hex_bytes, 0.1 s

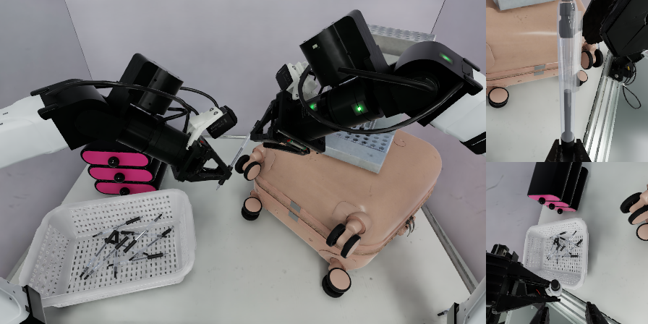R 40 287 394, -64 65 41, 76 60 25, 27. L -28 348 375, 78 62 10, 34 -28 -90, 8. Camera 685, 1 65 76, 100 -2 0

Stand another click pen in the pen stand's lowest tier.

8107F58137FC816802B108038058077F3809802FFF
